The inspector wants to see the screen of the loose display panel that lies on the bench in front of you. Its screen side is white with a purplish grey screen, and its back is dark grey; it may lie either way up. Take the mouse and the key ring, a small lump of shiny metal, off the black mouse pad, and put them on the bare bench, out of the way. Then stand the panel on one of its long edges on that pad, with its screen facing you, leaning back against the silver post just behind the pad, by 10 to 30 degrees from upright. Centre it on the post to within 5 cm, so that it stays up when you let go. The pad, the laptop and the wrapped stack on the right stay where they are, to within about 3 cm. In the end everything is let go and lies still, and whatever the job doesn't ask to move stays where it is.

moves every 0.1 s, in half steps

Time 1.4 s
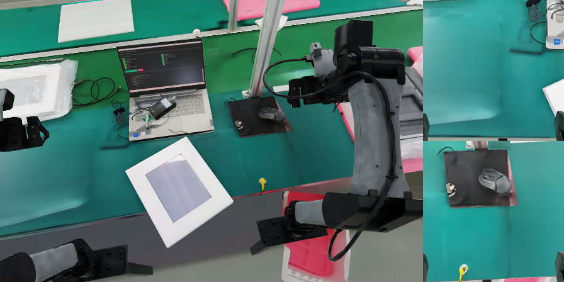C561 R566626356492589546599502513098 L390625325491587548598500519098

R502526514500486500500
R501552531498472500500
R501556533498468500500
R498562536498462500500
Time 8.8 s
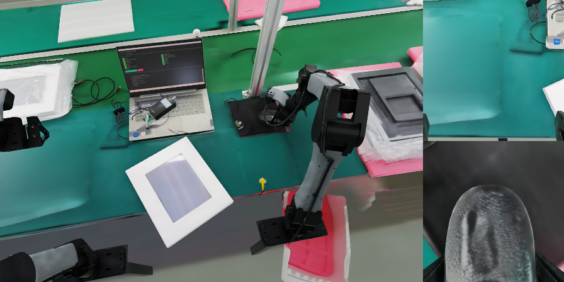C561 R565692385461591513546507589061 L390625325491587548598500519098

R567432499514532498490
R573462486508536499490
R576480480504540499490
R559478483504532499490
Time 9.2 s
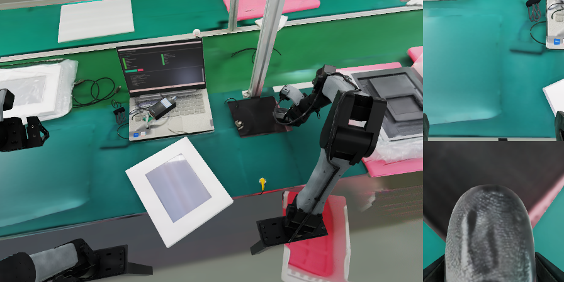C561 R575689383464591521559505581061 L390625325491587548598500519098

R569472485507536497490
R573470486509540497490
R563472486508534499490
R570472483506536499490
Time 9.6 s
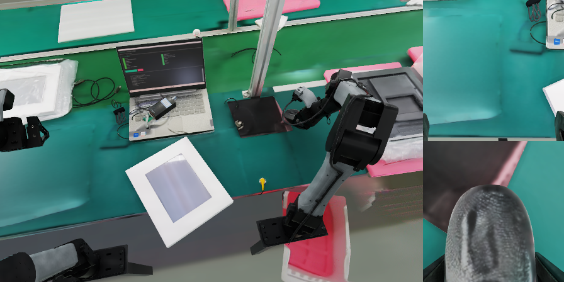C561 R586689380470591527574505567061 L390625325491587548598500519098

R574474482506540499490
R561474486507532497490
R567474485507536497490
R574474482507540497490
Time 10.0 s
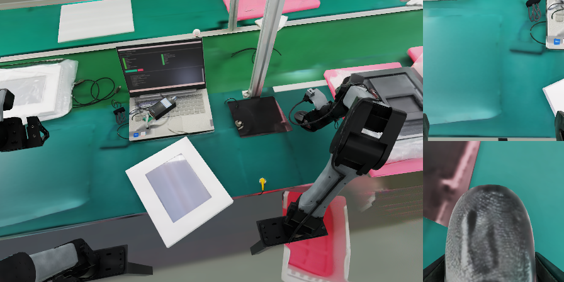C561 R595689377475591532585505553061 L390625325491587548598500519098

R563474484507534497490
R570476481507536497490
R570478481507538497490
R563478484507532497490
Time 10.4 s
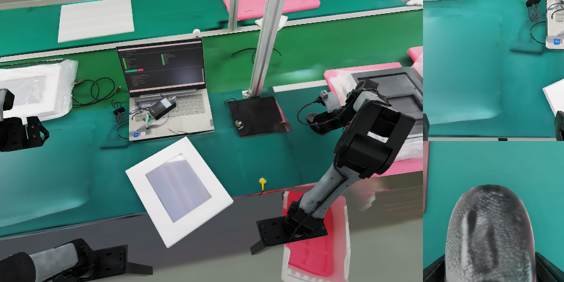C561 R605690374481592536593505536061 L390625325491587548598500519098

R549494486507524495490
R532506493507516495490
R524516490505514497490
R522516489504512499490
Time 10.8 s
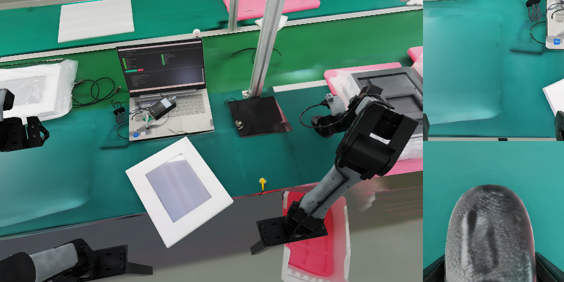C561 R609693374486591539596502529061 L390625325491587548598500519098

R522516489502510498490
R520514491502508500490
R515510492502506500490
R511512492
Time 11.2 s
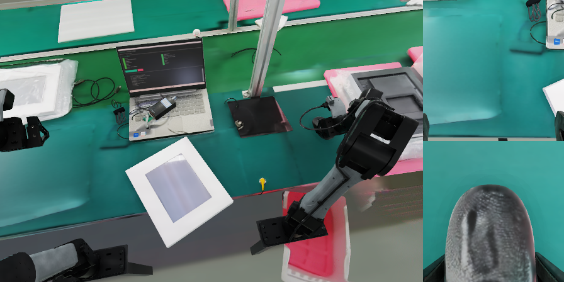C561 R610695373488591540596501527061 L390625325491587548598500519098

R509514493
R511516494
R509518493
R509514493
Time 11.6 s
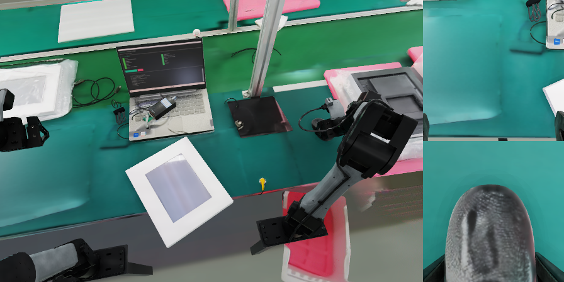C561 R610698373488591540596501527061 L390625325491587548598500519098

R509508493
R509502493
R509500493
R509500493
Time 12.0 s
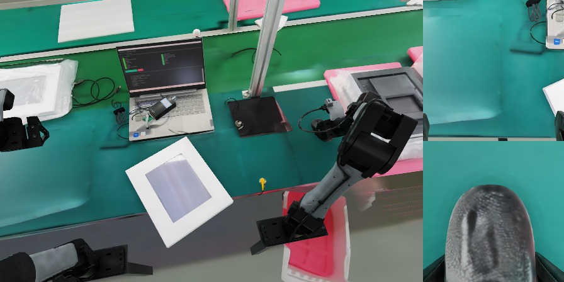C561 R611698373488591540596502526061 L390625325491587548598500519098

R509500495
R507500495
R505500497
hold
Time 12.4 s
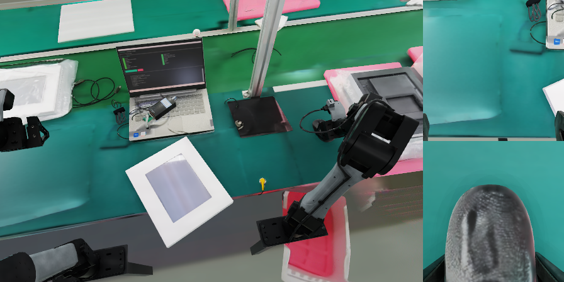C561 R611698373488590541597502525061 L390625325491587548598500519098

hold
hold
R500500500498500500533
R500500500498500500533
R500500500498500500520
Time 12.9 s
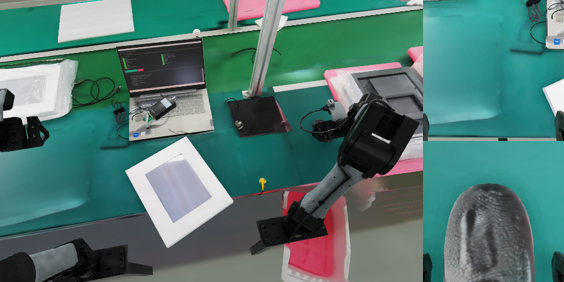C561 R612698372488591541597502525093 L390625325491587548598500519098

hold
hold
hold
R499456494
R500412486
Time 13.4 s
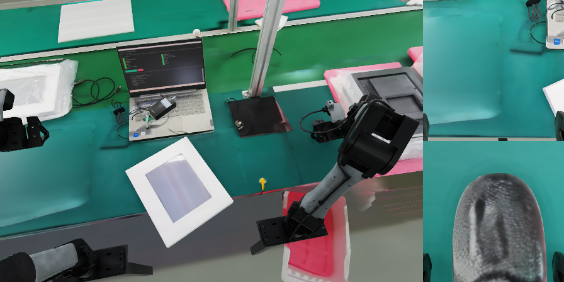C561 R610698369484592535597507525093 L390625325491587548598500519098

R490376496509500495500
R486352514518498487500
R456390519518498489494
R433438524513498492494
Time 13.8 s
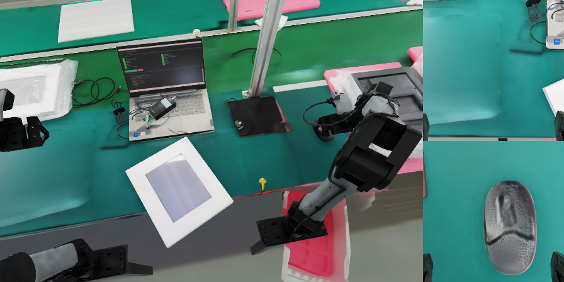C561 R606682368487591539597503525090 L390625325491587548598500519098

R416476519507498497500
R409496509502498498495
R412498508502500498495
R413494510
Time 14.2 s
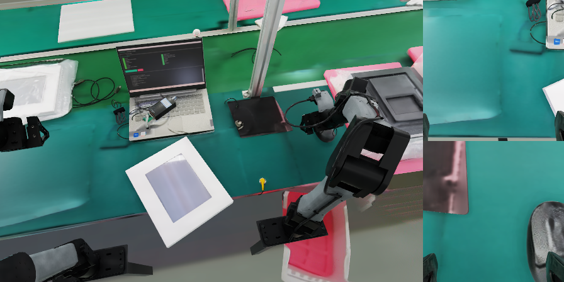C561 R591682370486591538596503528084 L390625325491587548598500519098

R415492510504502499495
R414494508504504499495
R416494508
R416494508504504499495
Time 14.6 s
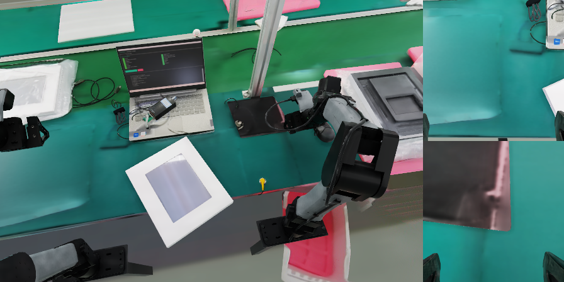C561 R577683371486592538596503530078 L390625325491587548598500519098

R416494508504504499495
R417496509504504499500
R417496509504504499495
R417496509506504499495
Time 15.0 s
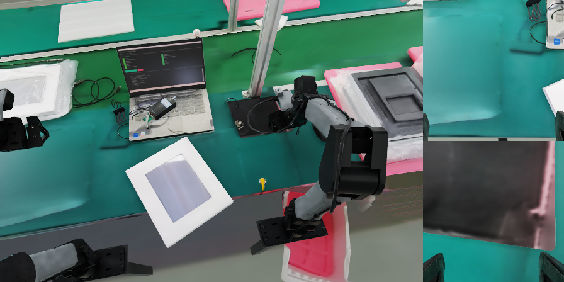C561 R562684373485592538595502531072 L390625325491587548598500519098

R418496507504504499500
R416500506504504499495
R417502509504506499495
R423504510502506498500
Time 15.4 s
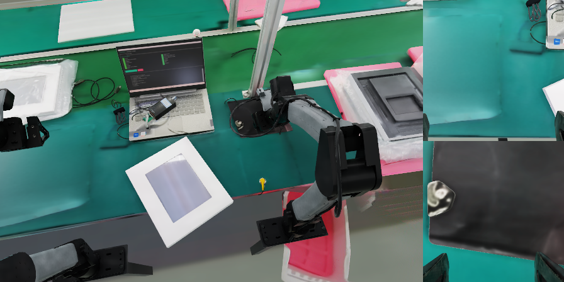C561 R548685373485591538595502533066 L390625325491587548598500519098

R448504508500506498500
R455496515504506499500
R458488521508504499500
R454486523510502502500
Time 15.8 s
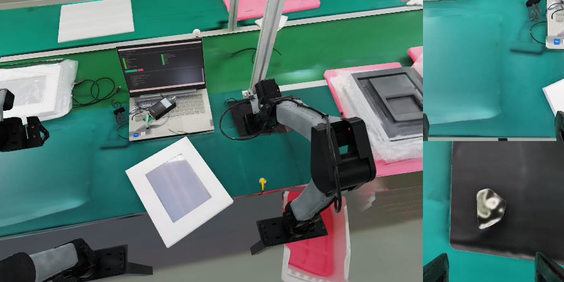C561 R541688372487592536595501531066 L390625325491587548598500519098

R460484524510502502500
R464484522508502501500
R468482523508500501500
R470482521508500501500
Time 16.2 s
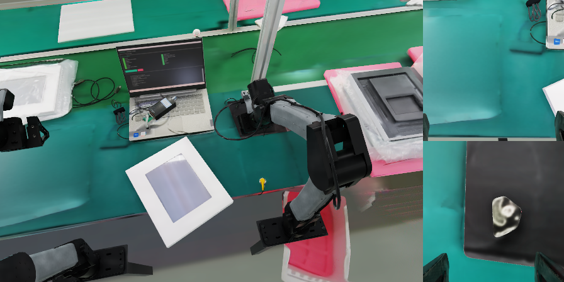C561 R537688373487592536595502531066 L390625325491587548598500519098

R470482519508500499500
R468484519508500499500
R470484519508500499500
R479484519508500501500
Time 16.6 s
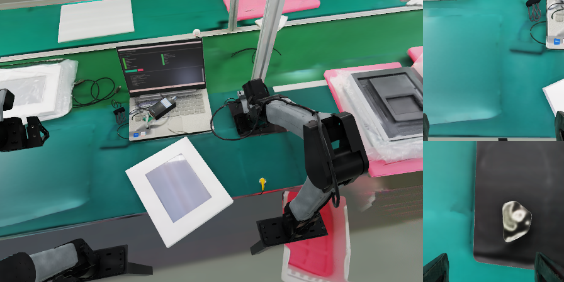C561 R534688373487592536595501531066 L390625325491587548598500519098

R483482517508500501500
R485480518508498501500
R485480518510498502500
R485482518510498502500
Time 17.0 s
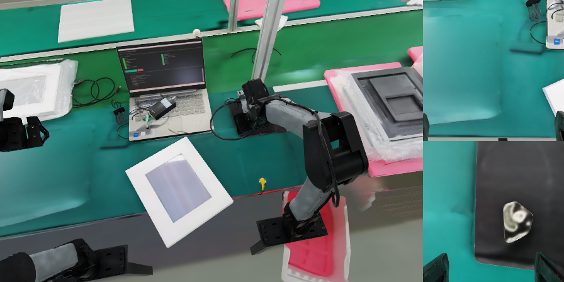C561 R534688374487592536595501530066 L390625325491587548598500519098

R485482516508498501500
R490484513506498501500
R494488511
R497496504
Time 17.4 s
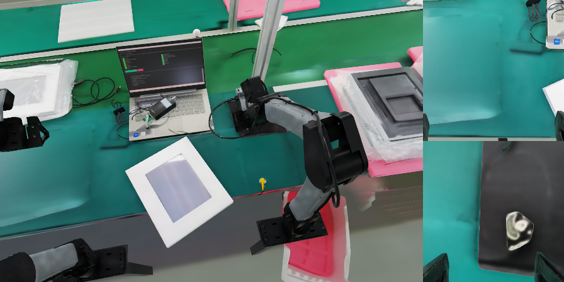C561 R533686375486591539595501531066 L390625325491587548598500519098

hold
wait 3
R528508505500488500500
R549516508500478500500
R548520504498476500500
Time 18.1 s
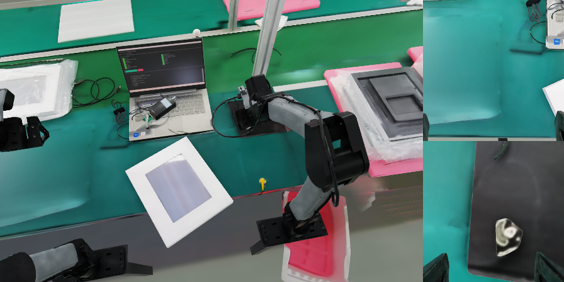C561 R536686378486590541594499534066 L390625325491587548598500519098

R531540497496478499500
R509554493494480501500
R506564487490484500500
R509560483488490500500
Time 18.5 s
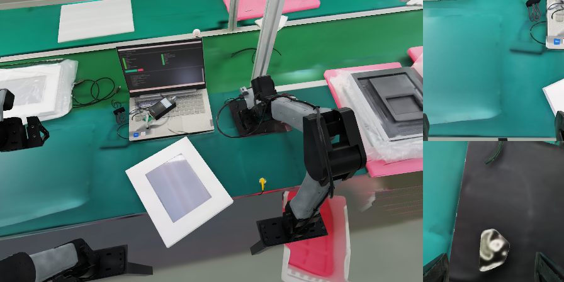C561 R538689381483589542591498541066 L390625325491587548598500519098

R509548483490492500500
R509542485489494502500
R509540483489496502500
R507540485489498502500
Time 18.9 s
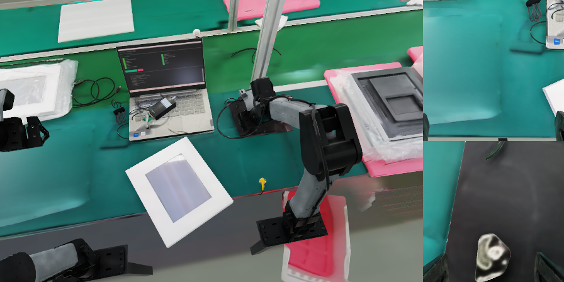C561 R538693382482590540590498543066 L390625325491587548598500519098

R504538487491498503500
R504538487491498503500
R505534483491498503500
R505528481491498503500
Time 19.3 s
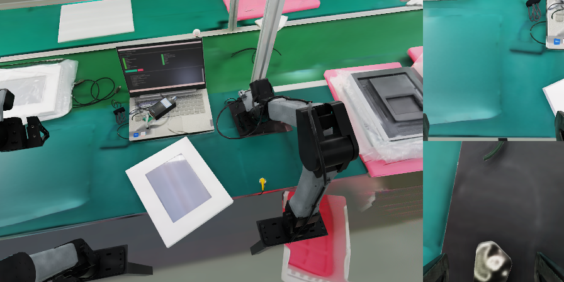C561 R538696383482590541590498543066 L390625325491587548598500519098

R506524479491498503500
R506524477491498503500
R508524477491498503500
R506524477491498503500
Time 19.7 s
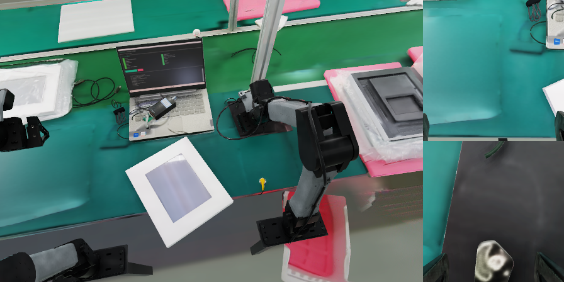C561 R538697382482590540590499544066 L390625325491587548598500519098

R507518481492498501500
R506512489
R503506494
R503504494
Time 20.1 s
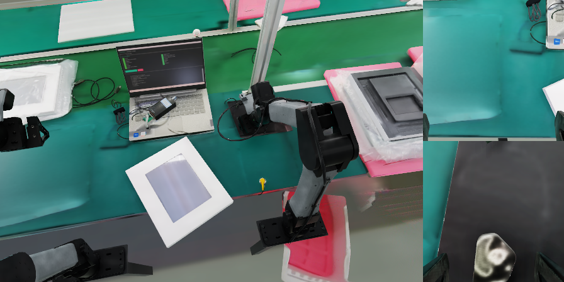C561 R538698381481591538590500544066 L390625325491587548598500519098

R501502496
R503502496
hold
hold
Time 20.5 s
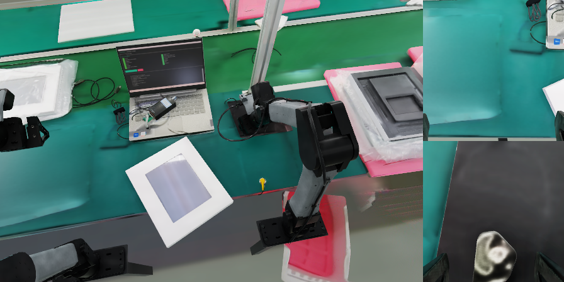C561 R538699381481591537590500544066 L390625325491587548598500519098

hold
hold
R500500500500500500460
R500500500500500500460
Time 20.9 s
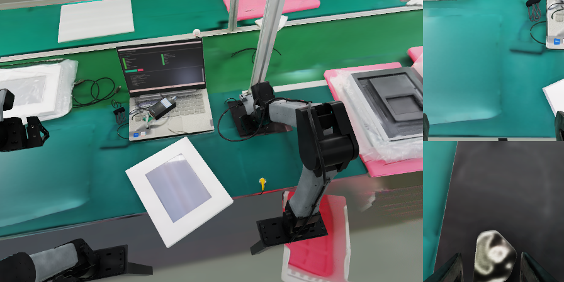C561 R538699381481591537590501544037 L390625325491587548598500519098

R500500500500500500473
R500500500500500500489
R500500500500500500490
R500500500500500500490
R500500500500500500490
R506460489
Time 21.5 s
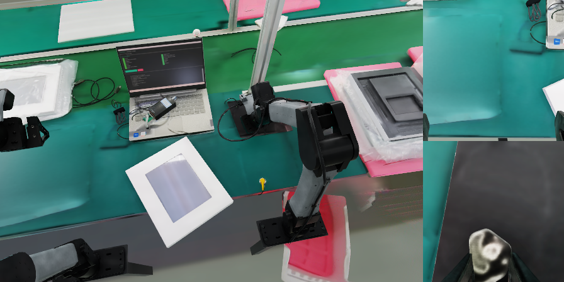C561 R539699380481591536590501544029 L390625325491587548598500519098

R512420478
R533412473506504501490
R548414492518508503490
R556436491516508503490
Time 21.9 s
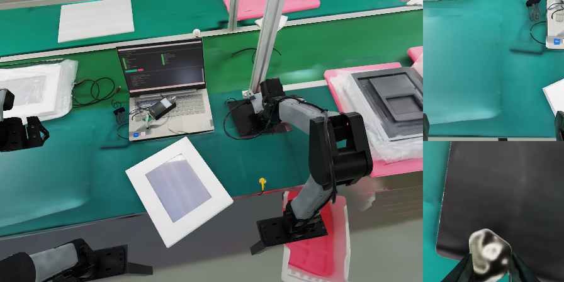C561 R545689375483592535591501541029 L390625325491587548598500519098

R563468472508506501490
R566480468506504503490
R566480468506504503490
R566478470508504501490
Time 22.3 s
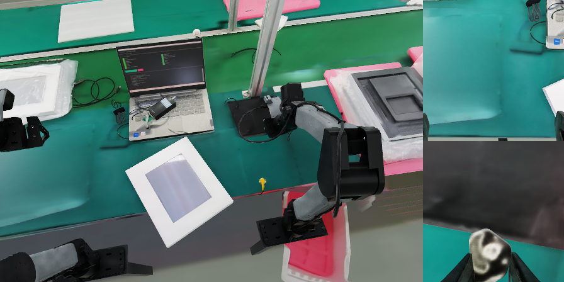C561 R558689368485592535594502535029 L390625325491587548598500519098

R564478470510502502490
R562480470508502501490
R564480470508502501490
R566482470508502501490
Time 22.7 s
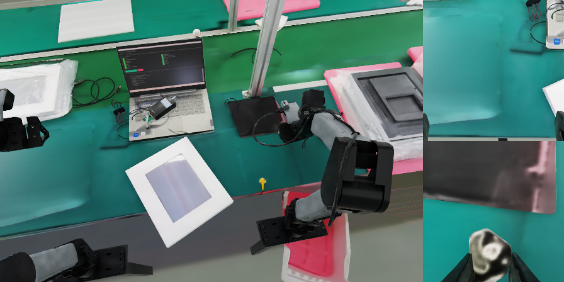C561 R571688362487592536596502529029 L390625325491587548598500519098

R563484472508502499490
R563486472508500499490
R564488470508500499490
R561490472508500499490
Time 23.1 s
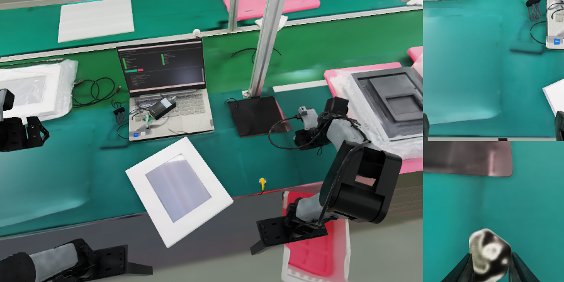C561 R582689356489592537597503524029 L390625325491587548598500519098

R535486485510496500490
R515502496510494500490
R504516501508494499490
R506524501508496499490
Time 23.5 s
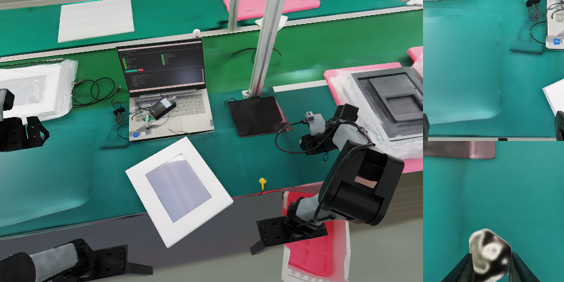C561 R587692353489592539597502523029 L390625325491587548598500519098

R506524503506496499490
R504522503
R503516505
R501508504
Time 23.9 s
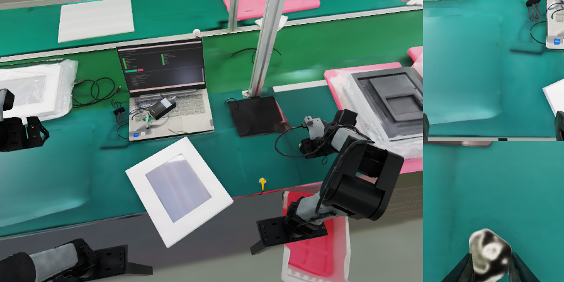C561 R588696353489592539597502524029 L390625325491587548598500519098

R501506506
R499508508
R501510508
R499512506
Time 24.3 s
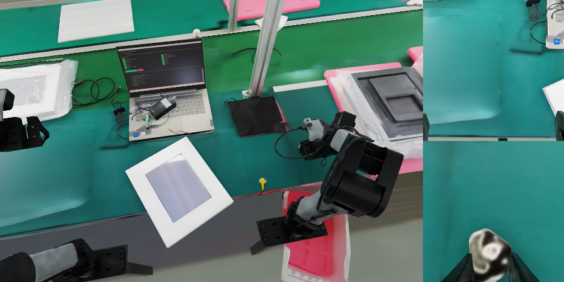C561 R588698352489592539597501525029 L390625325491587548598500519098

R499506508
R499500508
R499498508
R499498506
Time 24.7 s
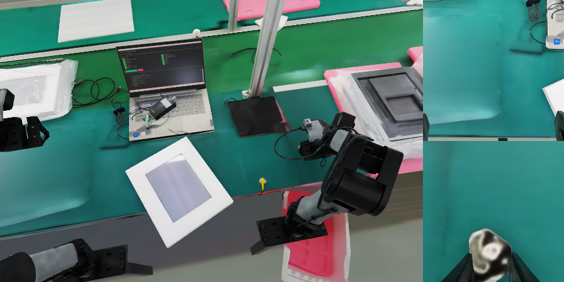C561 R588699353489591539597501525029 L390625325491587548598500519098

R499498506
R499498504
R499498504
hold
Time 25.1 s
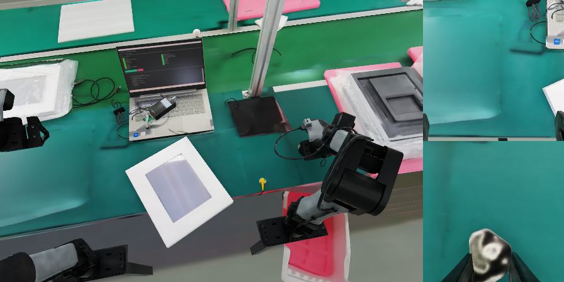C561 R588699353488591540597501525029 L390625325491587548598500519098

R500498502500500500533
R500498502500502500533
R500498502500502500519
hold
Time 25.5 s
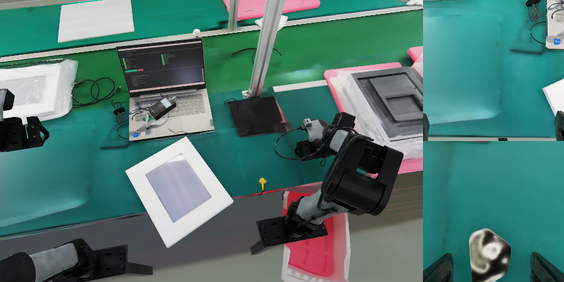C561 R588699353488591540597501525060 L390625325491587548598500519098

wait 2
R500468502
R502438502
R506426511
R489424516509498493500 L513518506496510501489
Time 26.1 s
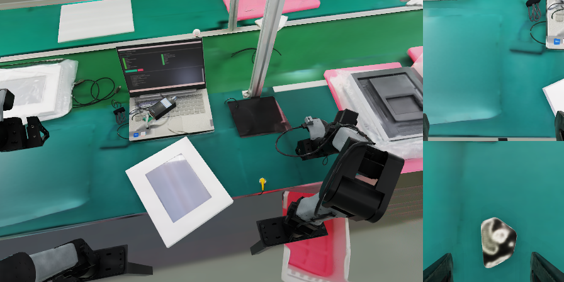C561 R587694351487592537597504524060 L390625325491587548598500519096

R458442499501496494500 L528538513491520503489
R437450488495494495500 L538552516487528506494
R436460481493496493500 L540556517487530508489
R439470476491498492500 L536554518486532510489
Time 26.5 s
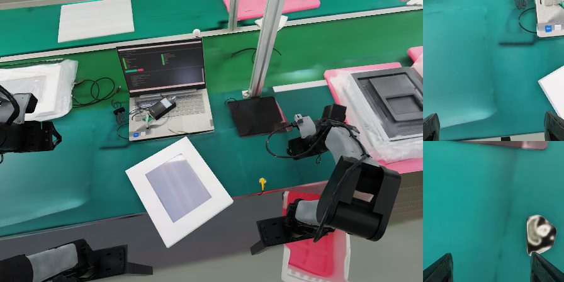C561 R577689348484593532595506530060 L396631327496590544600501508082

R438478472491500490500 L536556518486532510495
R461486479493504493500 L522542514490524509500
R462494470491504492500 L524544512489524506488
R455500454487502492500 L528546515489526508488
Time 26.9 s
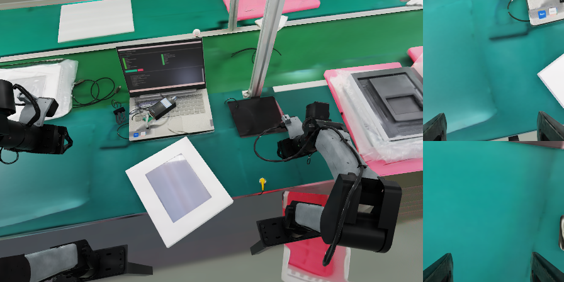C561 R566686344485595527594505533060 L401639329499592539600504493068

R440500446487498490500 L536556518487530508495
R462498461491502490500 L524544512489524506500
R466502458491504490500 L524544512489524506489
R464504449490502488500 L528546515489526508489
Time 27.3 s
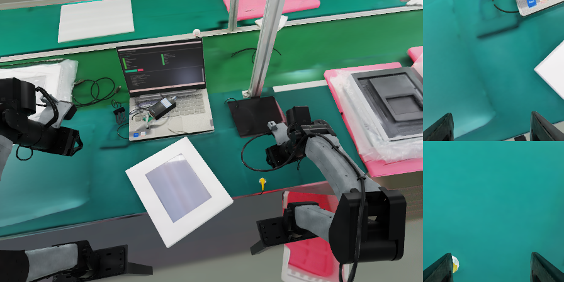C561 R556686337486597521593506537060 L406646331501594534598506480058

R452504437490498488500 L536558518487530508494
R471500457494504489500 L526546512489524506500
R473500457496504489500 L527544510489524506489
R468500450494502489500 L530546513490528509489
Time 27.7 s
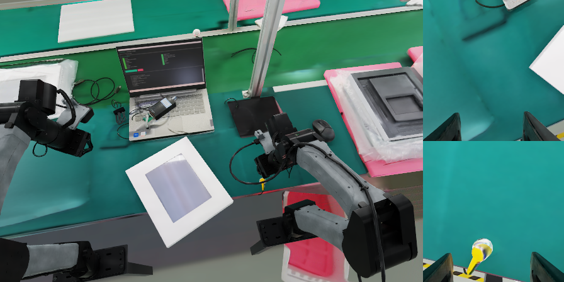C561 R547686328488598515591505542060 L411653334503596528594506468046

R457500438494500489500 L536558516487532508495
R475500457496504489500 L525548510489524506500
R474498459498506489500 L525546510489524506489
R467496456496504489500 L530548513489528506489
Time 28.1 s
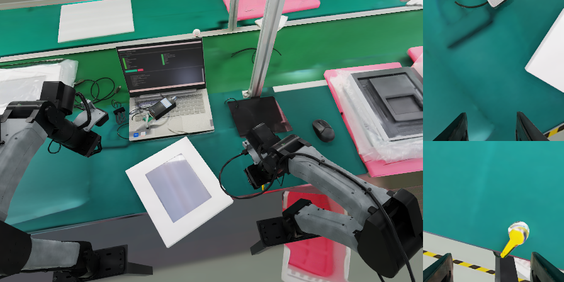C561 R540686320490599510589504546060 L415659336504597523590506457038

R454494448495500491500 L538558514487532508494
R467492468499504494500 L527548508489524506500
R460484473501506496500 L525546508489524506489
R450480472501504496500 L528546513489528506489
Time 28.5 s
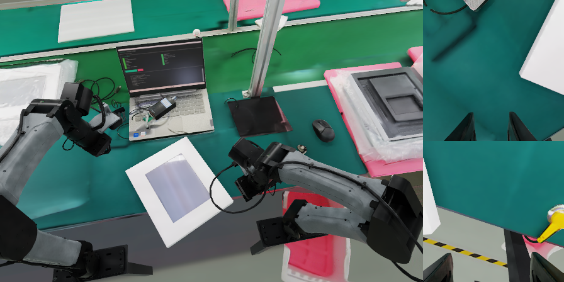C561 R532687310494600504587503550060 L421667338504599516583505445025

R437480461499502496500 L536558514487532508495
R453482476 L528542513491526507500
R454484472500506498500 L526538514493526507489
R447486463498502498500 L530542517493528507489
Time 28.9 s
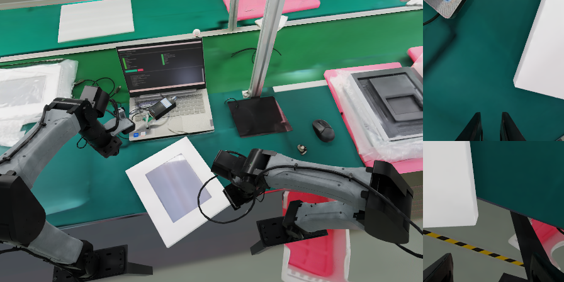C561 R524686303496600501585503552060 L425675339503600508575503434014

R441488454496500497500 L535548522491530507494
R453488466 L529536519493526505500
R463490468500504498500 L524524524497522504489
R469492469502502498500 L522516526502520502489
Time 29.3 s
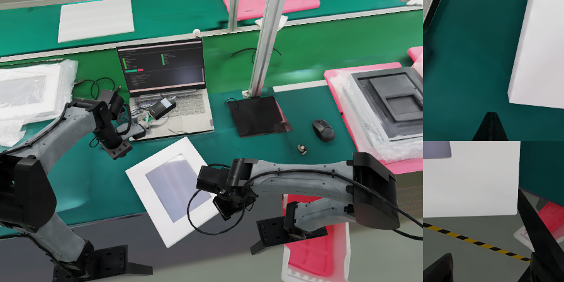C561 R517687296500600498584501554060 L429682340502600501567500426000

R471494469 L522516526500520502500
R476492476502502500500 L521516522500518502500
R475490482 L519512521500516502500
R474490486504500503500 L515508519502514502500
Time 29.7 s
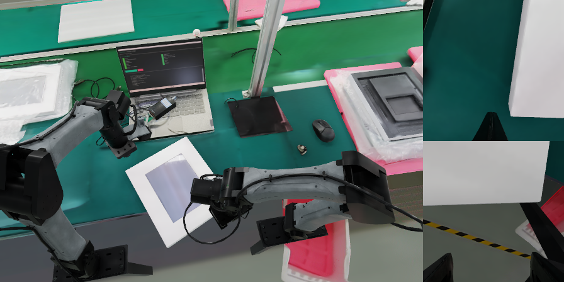C561 R516687291502600498584499554060 L432685342501600499562498422000

R476490486 L515506519502512502500
R476490488 L514506516502512502500
R475490490503498505500 L513508518502512502500
R475490490 L514508516502512502500
